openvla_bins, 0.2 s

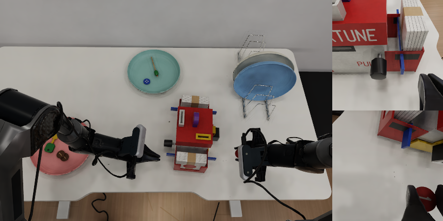R 218 129 782, -44 12 89, -6 -99 10, 27. L -32 142 786, 84 30 46, -8 89 -44, 3. Camera 854, 2 -44 -90

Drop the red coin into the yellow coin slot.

123 123 125 142 137 105 53 128 128 128 128 128 128 7
